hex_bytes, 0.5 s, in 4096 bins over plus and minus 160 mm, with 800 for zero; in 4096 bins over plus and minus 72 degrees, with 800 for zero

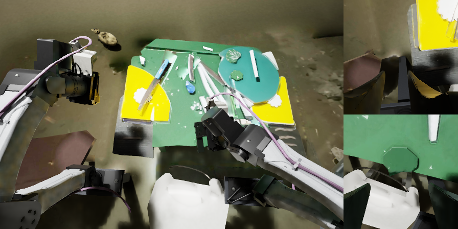R 142 649 105, -17 93 33, 98 12 19, 87. L -267 561 240, 9 90 42, 98 0 -19, 33. Camera 727, 1 95 30, 100 -1 0

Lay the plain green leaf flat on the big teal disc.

7F78078167F97FD7F30008008008008008008009D9
